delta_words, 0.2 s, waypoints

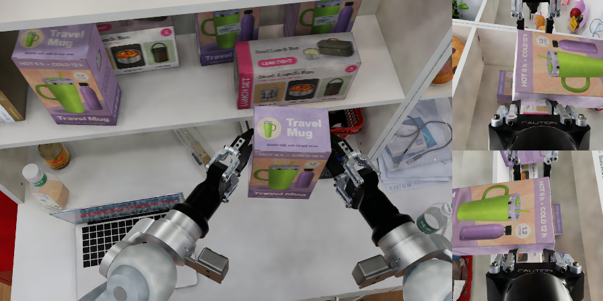R 179 700 354, -42 15 89, 2 -98 18, 47. L 41 695 357, 54 14 83, 0 99 -16, 46. Camera 1172, 0 90 44, 100 0 0

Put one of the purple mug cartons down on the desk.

R right 40 down 30 near 10 ccw 1 close 1 L right 70 down 40 cw 6 close 1
